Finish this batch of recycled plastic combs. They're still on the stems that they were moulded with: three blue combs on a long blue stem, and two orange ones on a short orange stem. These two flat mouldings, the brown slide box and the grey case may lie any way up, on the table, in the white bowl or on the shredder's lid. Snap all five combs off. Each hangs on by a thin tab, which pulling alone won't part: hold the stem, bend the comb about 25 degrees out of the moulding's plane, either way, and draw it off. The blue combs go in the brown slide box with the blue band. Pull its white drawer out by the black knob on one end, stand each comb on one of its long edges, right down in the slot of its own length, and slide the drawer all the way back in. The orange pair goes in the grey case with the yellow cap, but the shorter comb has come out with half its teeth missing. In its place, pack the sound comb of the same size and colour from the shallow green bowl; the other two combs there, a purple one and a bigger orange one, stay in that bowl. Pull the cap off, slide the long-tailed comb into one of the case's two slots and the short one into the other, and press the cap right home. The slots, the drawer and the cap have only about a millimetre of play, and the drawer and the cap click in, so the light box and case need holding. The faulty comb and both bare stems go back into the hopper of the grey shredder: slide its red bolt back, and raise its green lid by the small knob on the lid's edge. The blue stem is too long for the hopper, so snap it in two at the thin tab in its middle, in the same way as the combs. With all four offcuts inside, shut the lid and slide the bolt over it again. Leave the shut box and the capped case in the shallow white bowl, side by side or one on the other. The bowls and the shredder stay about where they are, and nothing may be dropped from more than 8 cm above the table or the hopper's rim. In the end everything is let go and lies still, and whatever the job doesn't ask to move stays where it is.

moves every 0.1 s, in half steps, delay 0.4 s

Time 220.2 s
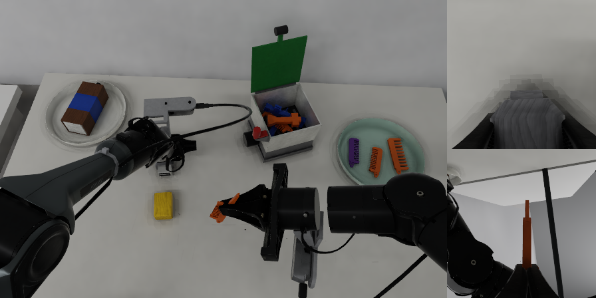C560 R497620294407535515479486403004 L467668347498589545600500505039

R494490440547464479496 L524416466493494482490
R496492440551462479496 L544420431482488471490
R498494442553460478496 L556430402471486462490
R500496446553460480496 L562454382459484459490
R505496450551462481496 L562478372451486461490
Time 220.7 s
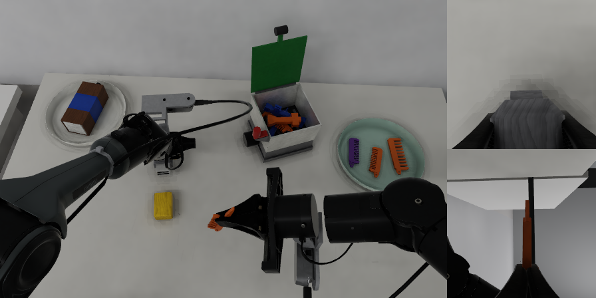C560 R496620288408539508492500400004 L467663345499590544600498506039

R507498455551464483496 L559498368445486464490
R507498459551464483496 L557506368444486466490
R510500463551466483496 L558508370442486466490
R510498467553466484496 L558506370440486466490
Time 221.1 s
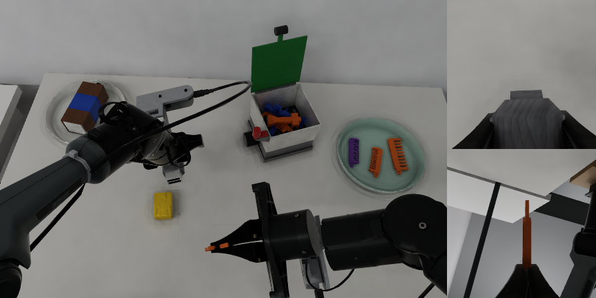C560 R495619278412547498516526405004 L475651331513594531597481515039

R512498473551468485496 L560502370438486466490
R513500477549470487496 L562498370434486466490
R511502489539478489496 L556496384438486470490
R508502499534484492496 L549492399442488474490
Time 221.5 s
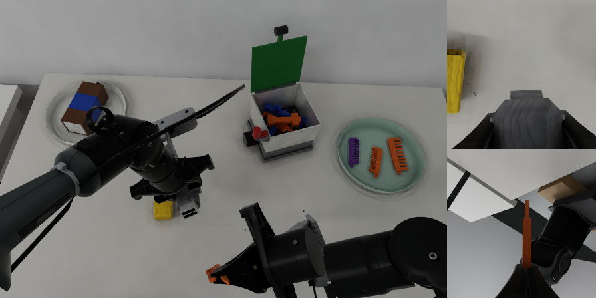C560 R495618268417555491539546420004 L484650312529596507591471529039

R505502510524492494496 L539490419453490481490
R503502516518498497496 L532490434461492485490
R501502520514502497496 L525494450469494488490
R501502522512504497496 L519494461475496490490
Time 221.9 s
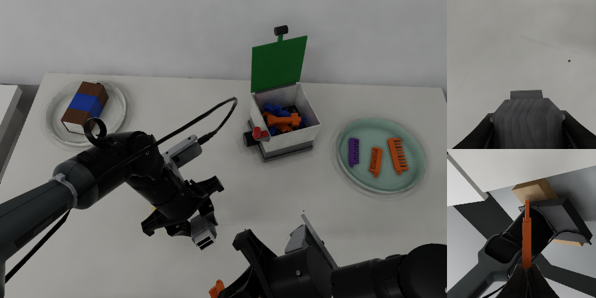C560 R497617261423562487556557440004 L491650296543589485584467544039

R502502524510504499496 L516494467479498491490
R500502524510506499496 L514496467480498493490
R500500524510506499496 L514496469480498493490
R499500520506506500496 L514496469480498493490
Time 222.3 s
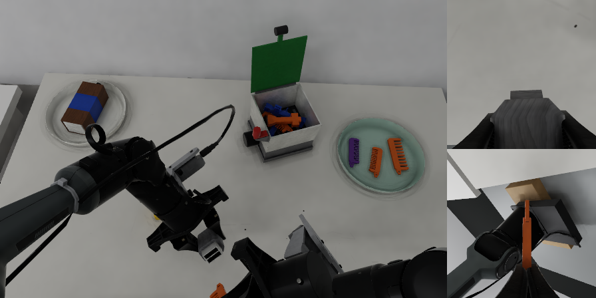C560 R497617259424564487559559445004 L494650290548585477580468550039

R497510520 L512496473484498495490
R496520524 L507500482488498497490
R492528531 L503502490492500499490
R492534533 L502504496
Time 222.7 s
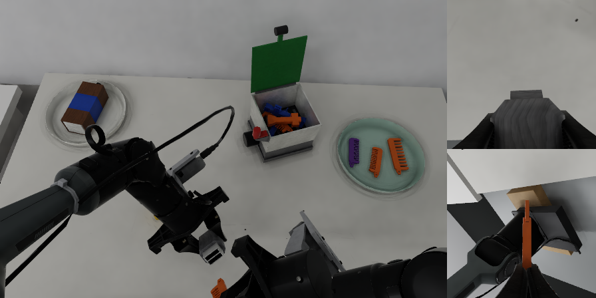C560 R497617261424565490559560446004 L495649289549583475580468551039

R493524522
R497514512
R498506504
R498504502
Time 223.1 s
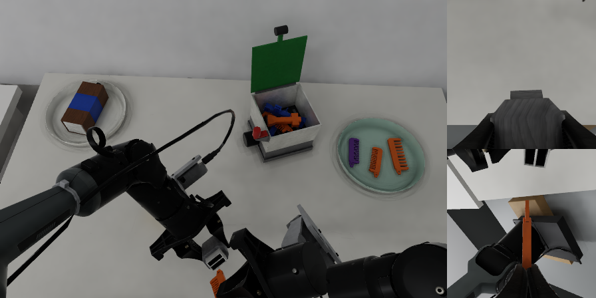C560 R497620265425565491559561448004 L496649286551581471579469553039

R500504502
R500504502
hold
hold
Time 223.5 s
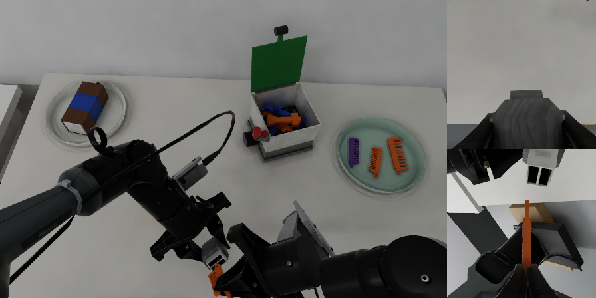C560 R496622267425565492559561448004 L496649286551581470579470553039

hold
hold
hold
R500506502
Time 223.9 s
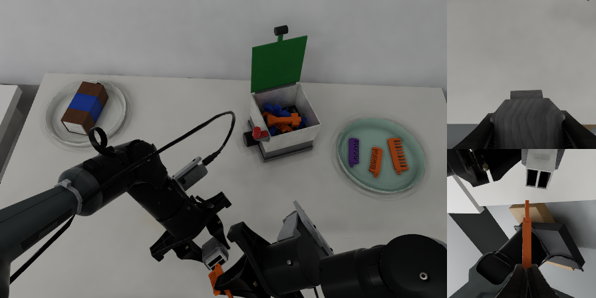C560 R496622267424565491558561447004 L496649285551581470579470553039

R500510506
R501514508
R501512508
R500506506
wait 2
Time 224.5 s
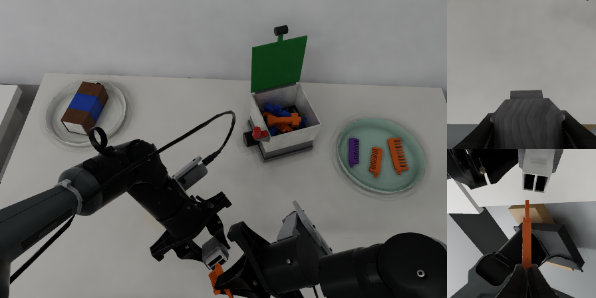C560 R496624267424565491559561446004 L496649286551581470579470553039

hold
hold
R498502502
R496504504502500500496
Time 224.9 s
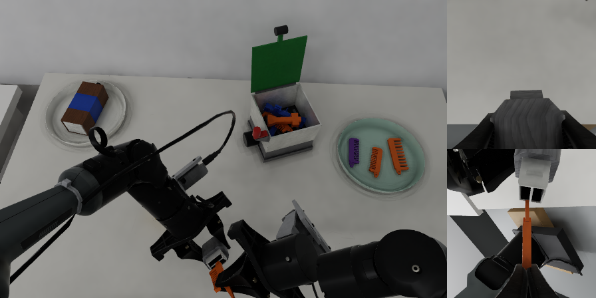C560 R497625268424565491558561446004 L496649286551581470579470553039

R497508508
R495510510
R499508512
R503506518
R503504516
R499504512
R497502510500498500496
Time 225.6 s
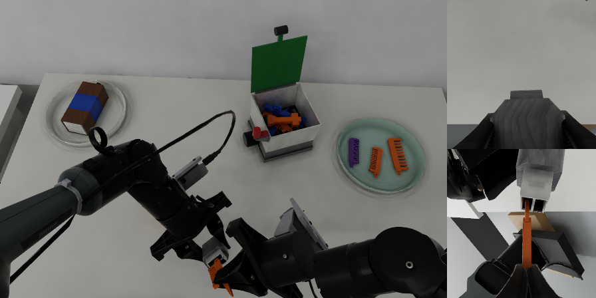C560 R496626270425565492559561447004 L496649286551581470579470553039

R497504510498498498496
R495504508489502493496
R493504509481504487496
R494500504483504489496
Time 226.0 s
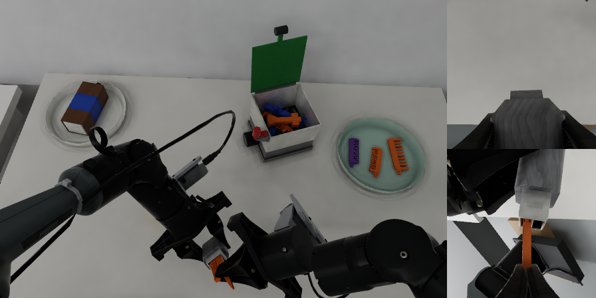C560 R496628272425565492558561446004 L496649286551581470579470553039

R498498498491502493496
R500494494
R499494492
R499494492
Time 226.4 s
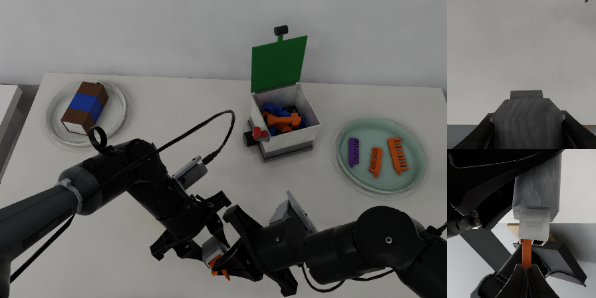C560 R495630275427567489559555441004 L496649286551581470579470553039

R500494494
R500494494
R500494494
R500494496
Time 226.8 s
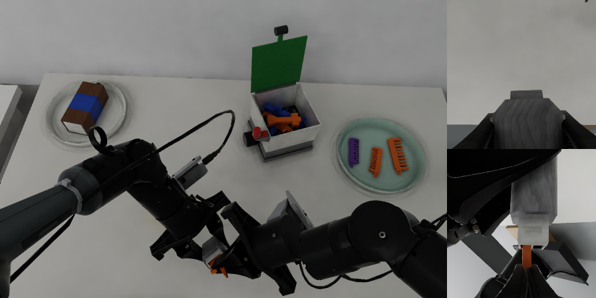C560 R495630275428568489559552438004 L496649286551581470579470553039

R500496498
R500496498
R500496498
R500496498
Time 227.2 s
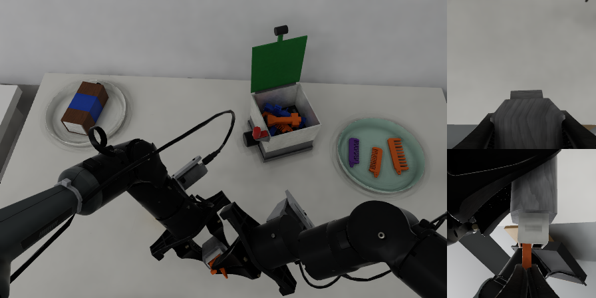C560 R495630275429569489560552439004 L496649286551581470579470553039

hold
hold
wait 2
R499510508496500498496
R497518514494502496496
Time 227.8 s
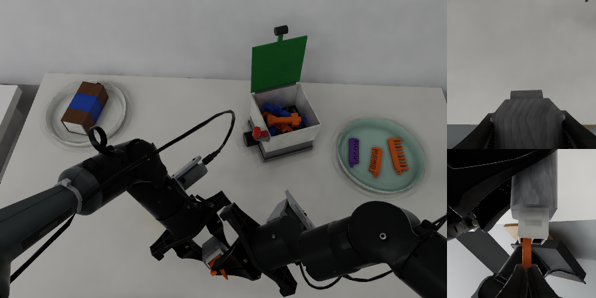C560 R495630274428569488560552439004 L496649286551581470579470553039

R499518514494502496515
R499516512494502496515
R501512508496502498510
R502510506
R502510506
R502510506
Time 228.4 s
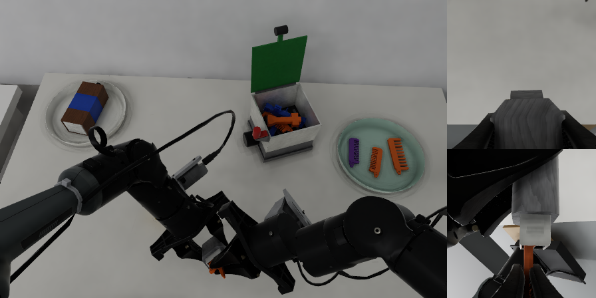C560 R495631275429569487561550438013 L496649286551581470579470553039

R520484503
R538458497
R555448506506504494500
R565448518513506489500
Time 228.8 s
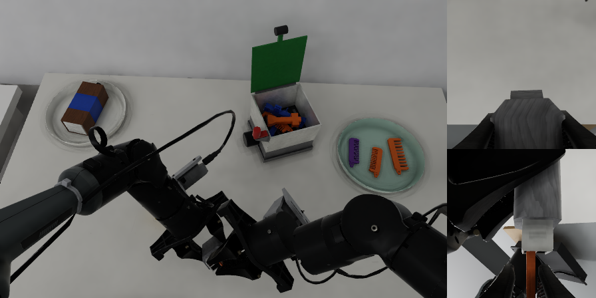C560 R495631276429569487561550438018 L496649286551581470579470553039

R583474547524512476532
R597496572534520466532
R610514589539524459517
R617518601541528457500
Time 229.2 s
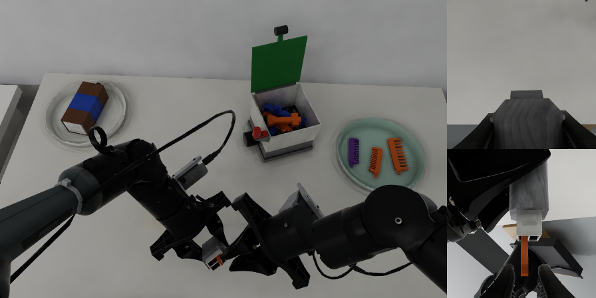C560 R501626277431571488561548437018 L496649286551581470579470553039

R623518606543528455500
R627520608545526453500
R627520604543522451500
R627518600543520451500
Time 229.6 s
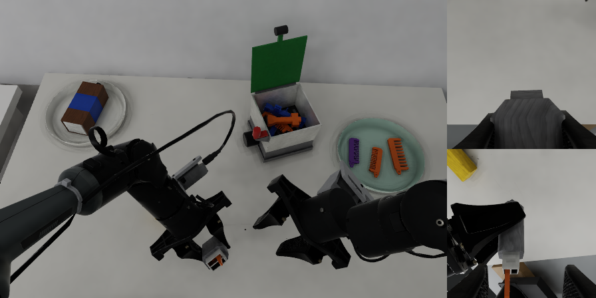C560 R516626286445583504565546439049 L496649286551581470579470553039

R629518600543516449500
R633522601542512445500
R633528603542504441500
R629528604542496437500
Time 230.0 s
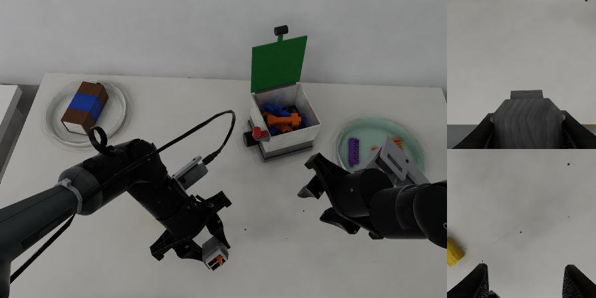C560 R535630300469591526568541440049 L496649286551581470579470553039

R619536598538484437500
R606540593534474438500
R581548579526466444500
R560552566519460453500
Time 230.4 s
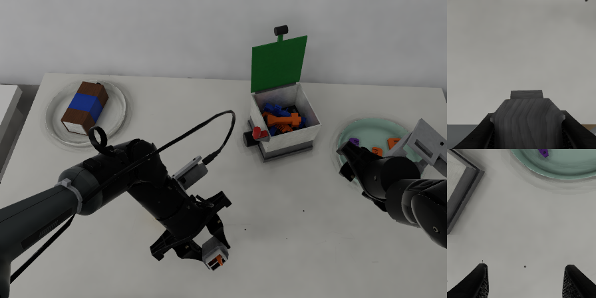C560 R557636312497591542575530441049 L496649286551581470579470553039

R533542548512462465500
R516532535508466475500
R501514522507476486500
R495500514505484492500
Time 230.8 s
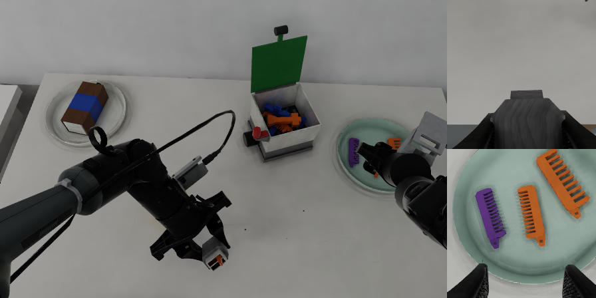C560 R576646324520582553586511451049 L496649286551581470579470553039

R493494509504490496500
R492492507504492498500
R492492507504492498500
R494490506504492496500
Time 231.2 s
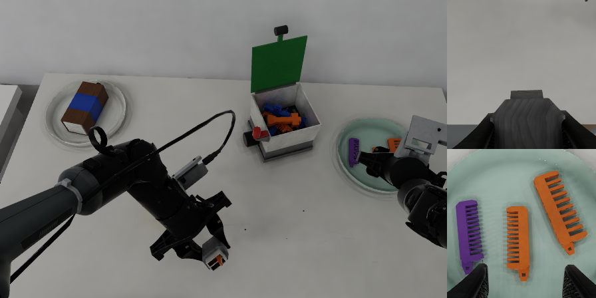C560 R580653329522578558593501463049 L496649286551581470579470553039

R494492504504494496500
R498494502504496498500
R498496502
hold
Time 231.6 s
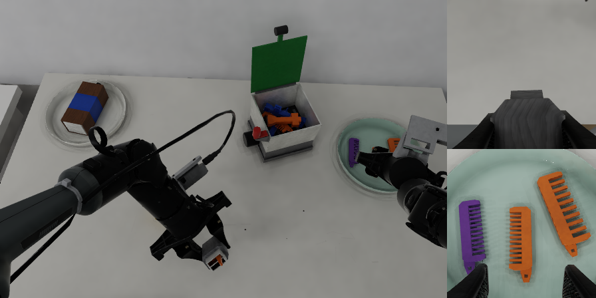C560 R580653329522578558593501464049 L496649286551581470579470553039

hold
hold
hold
R505516512
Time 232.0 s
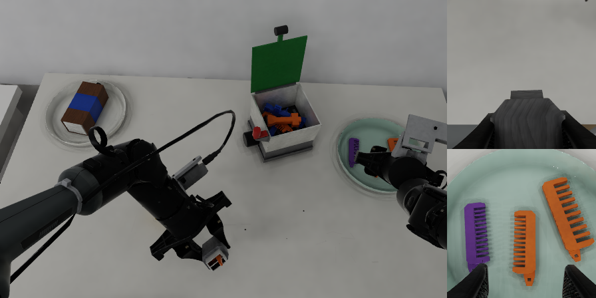C560 R579653330521577560594500467049 L496649286551581470579470553039

R510534523498502498500
R514548531
R514546535496502498500
R510528529
R507516522
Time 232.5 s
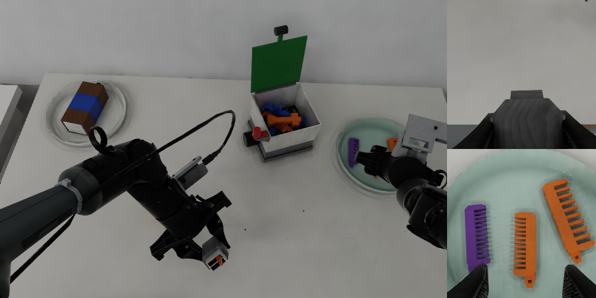C560 R579653330521577560594501466049 L496649286551581470579470553039

R509510517
R509504513
R507498512
R507494510
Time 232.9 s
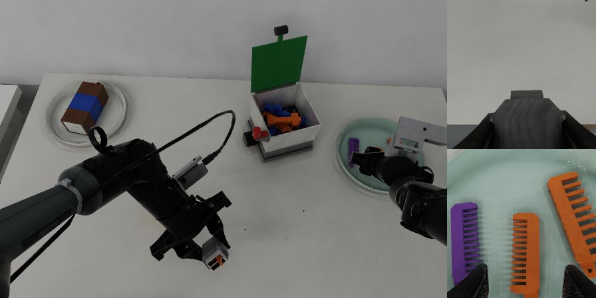C560 R580661334521579558594500467049 L496649286551581470579470553039

R507494508
R507494508
R506496506
R506500506
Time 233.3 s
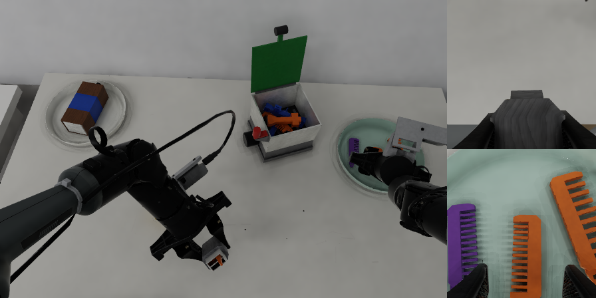C560 R581663335520579558594500467049 L496649286551581470579470553039

R508504501
R508512501500502498484
R508516501500502496484
R506516500500502498493
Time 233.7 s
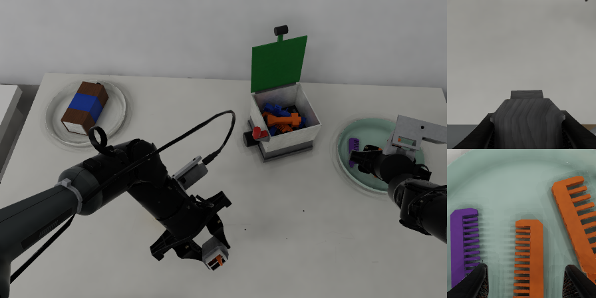C560 R580662336520578559594500467049 L496649286551581470579470553039

R504516498
R504516498
R502520496
R502522494
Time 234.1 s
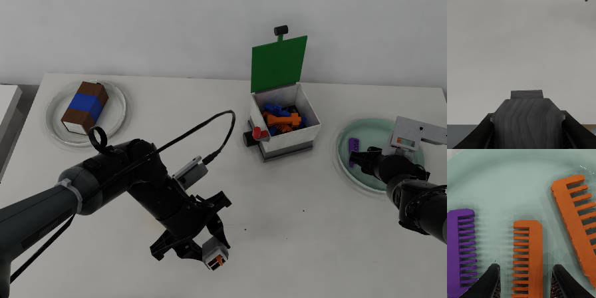C560 R581664336521578559594500467034 L496649286551581470579470553039

R503516492
R503510492
R503506492
R505506492
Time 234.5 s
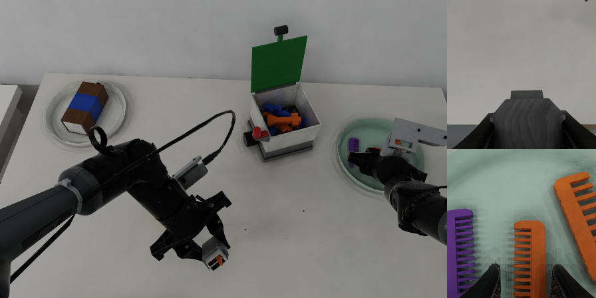C560 R581666337521578559594501466034 L496649286551581470579470553039

R505506492
R505506492
R506504494
R504502496
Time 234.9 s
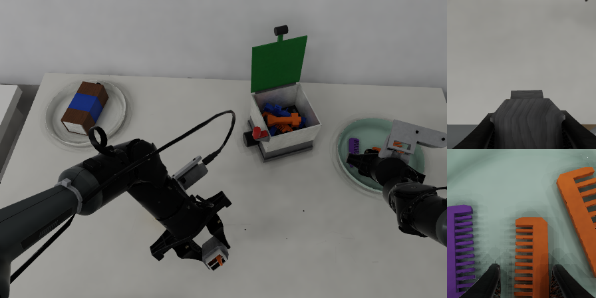C560 R581667337520578559594501467034 L496649286551581470579470553039

R504502496
R504502496
R504500498
R504500498
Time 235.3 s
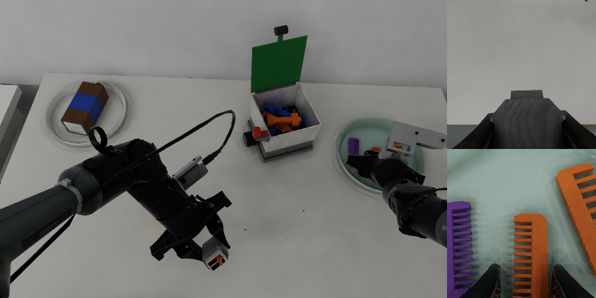C560 R581668337520578559594501467034 L496649286551581470579470553039

hold
hold
hold
R502500498500500500466
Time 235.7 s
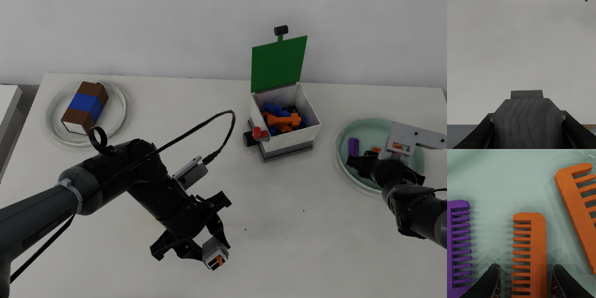C560 R581668336521578559594500467034 L496649286551581470579470553039

R502500500500500500466
R502500500500500500480
R502500500500500500480
R500500500500500500480
R502478500 L537478518497488482490
R502454500 L575456537496476464490
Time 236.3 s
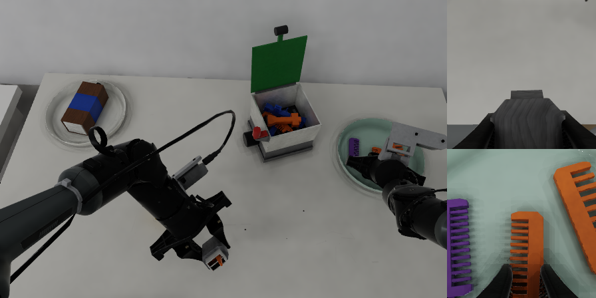C560 R581668336521578559594499467020 L496649286551581470579470553039

R500432498502506506490 L598448554489464453490
R494418500507512512490 L605452565485460449490
R490412499512524525490 L599472568477460451490
R484412493516532535490 L593488568473460456490
R473418486517536545490 L580504563471464462490
R465424484517538549490 L574512557474468466490
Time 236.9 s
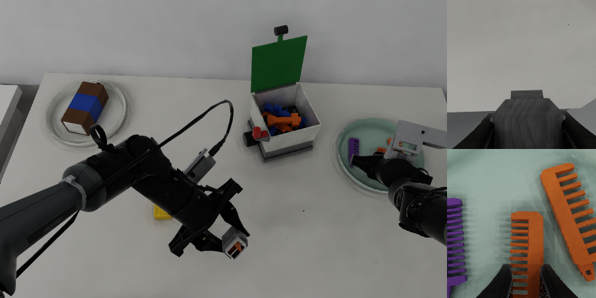C560 R583663334523579556593499464020 L507644290567569474565460564039

R457430481516536553490 L557508542480476473490
R449434479516534555490 L542500531489484479490
R438438478516532559490 L527486518495492484490
R432442478514530559490 L519476509499498488490
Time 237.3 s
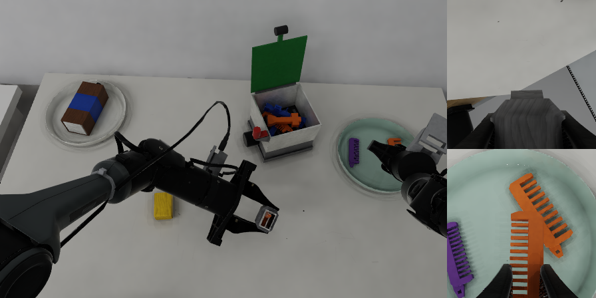C560 R584652329524581554581514443020 L520646299585550482540462583039

R426446479512524559490 L512472503501502490490
R422450479512522557490 L510470501503504492490
R414448480510518559490 L510472501503504492490
R410450478508518562490 L510472499501504492490
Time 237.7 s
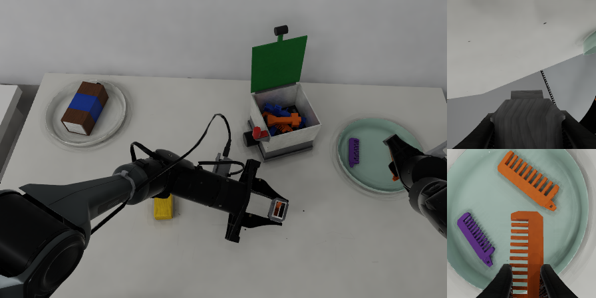C560 R579645320514585550556535425020 L526651304590543488528467590039

R404448474506516566490 L508476497501504492490
R400446475506516566490 L506480496500502494490
R396442473504514566490 L504486496
R394440471502514568490 L502490498
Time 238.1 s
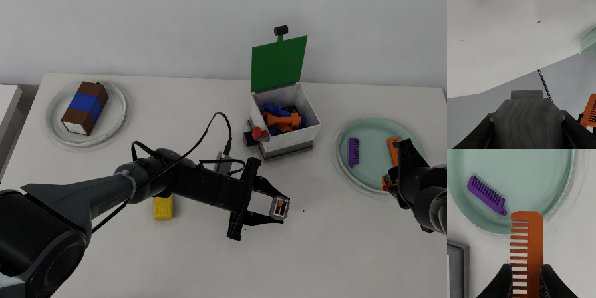C560 R569639311496588548528547416020 L526650305590542488528466590039

R394434471500510568490 L500492500
R394430471499510570490 L500494500
R404430474498508564490
R412430480498508558490
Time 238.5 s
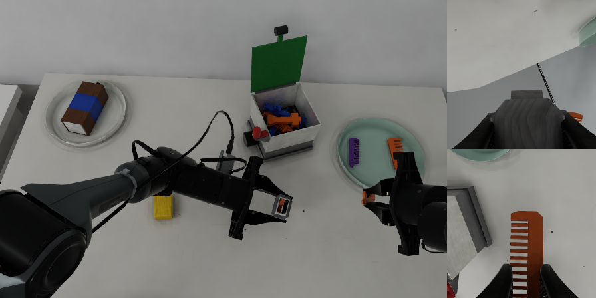C560 R555632301471584546501548412020 L527648304591540487528465590039

R433442492501506546490
R448454503502506536490
R467468518504508524490
R480478527507508514490
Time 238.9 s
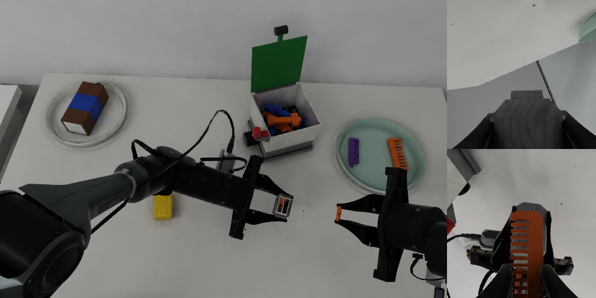C560 R539623291445572542482539410020 L527647304591540487528465589039

R486484531507508510490
R488484533509506509490
R490484535509506509490
R490484535509508507490
